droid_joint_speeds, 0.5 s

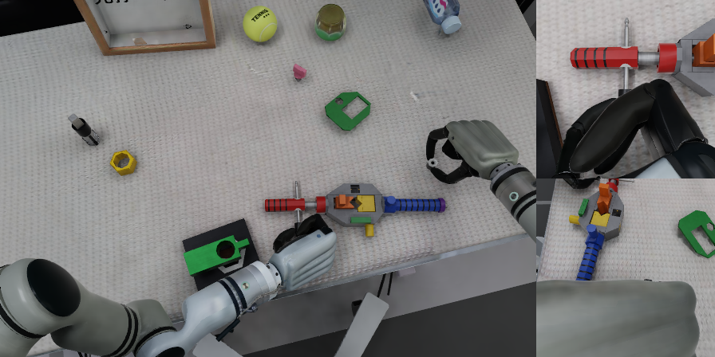R joints 27 -76 3 -102 -50 63 -24, 360 -280 39, 5 62 -79, 100 -4 3, 14, tips -15 99 105, -32 113 132, -29 87 77, -41 86 60, -60 81 54. L joints -67 -109 15 -80 79 58 88, 302 -30 12, 50 0 -86, -17 -98 -10, 14, tips 15 97 106, 40 110 135, 36 84 80, 49 85 63, 64 81 53. Camera 154 62 770, 31 -8 -95, -22 -98 0

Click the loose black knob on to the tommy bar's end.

[0.16, -0.18, -0.10, -0.07, 0.15, 0.42, -0.80, 1.00, 0.000, 0.000, 0.000, 0.000, 0.000, 0.000, 0.000, 0.000, 0.000, 0.000, 0.000, 0.000, 0.000, 0.000, 0.000, 0.00, 0.00, 0.00, 0.00, 0.00, 0.00, 0.00, 1.00, 0.000, 0.000, 0.000, 0.000, 0.000, 0.000, 0.000, 0.000, 0.000, 0.000, 0.000, 0.000, 0.000, 0.000, 0.000]
